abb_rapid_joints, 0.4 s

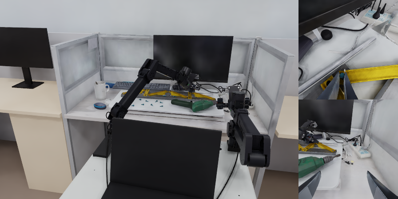R joints 6 2 2 -4 5 -6, 243 -293 111, 99 2 -11, 3 -99 11, 88. L joints -36 139 114 -11 -1 1, 542 -78 38, 65 -46 -61, -57 -82 0, 9. Camera -964 -97 593, 90 20 -39, 22 -98 1
T_ROB_R: MoveAbsJ [6.2,2.0,1.8,-4.5,4.6,-6.0], vmax, fine, tool0;
T_ROB_R: g_MoveTo 87.8;
T_ROB_L: MoveAbsJ [-35.5,138.7,114.2,-11.0,-1.0,0.9], vmax, fine, tool0;
T_ROB_L: g_MoveTo 9.2;

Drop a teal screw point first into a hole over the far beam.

T_ROB_L: MoveAbsJ [-35.4,139.0,114.0,-11.0,-0.7,1.1], vmax, fine, tool0;
T_ROB_L: g_MoveTo 0.0;
